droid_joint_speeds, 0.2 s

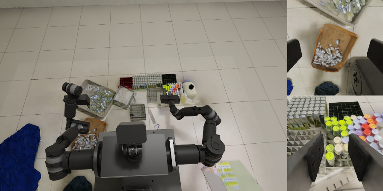R joints 163 -69 -46 74 2 -47 -47, 595 -299 148, 79 -4 -61, -6 -100 -1, 30. L joints -127 -90 104 -101 -13 136 -21, 418 405 323, 0 -1 -100, 1 -100 1, 86. Camera -100 -36 1480, 46 -2 -89, -5 -100 0

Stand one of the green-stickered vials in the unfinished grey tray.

[-0.30, -0.09, 0.17, -0.56, -0.18, 0.32, -0.12, 0.65, 0.00, 0.00, 0.00, 0.00, 0.00, 0.00, 0.00, 0.00]
